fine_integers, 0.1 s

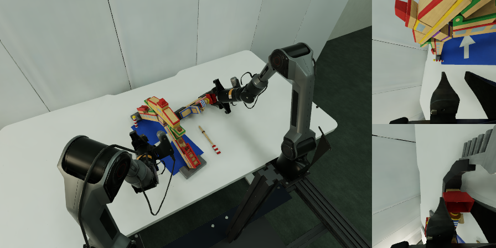R 435 -268 58, 74 25 -62, -62 -12 -78, 52. L 295 116 133, 84 -26 -48, -53 -18 -83, 45. Camera -179 207 804, 55 -30 -78, -48 -88 0
43519,-26818,5836,-18307,14278,-6128,5158,29455,11625,13270,-16974,16476,-12501,4520

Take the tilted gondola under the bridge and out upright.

43710,-26809,6104,-18260,14219,-6224,1123,28786,11853,11833,-17032,16985,-11830,4516
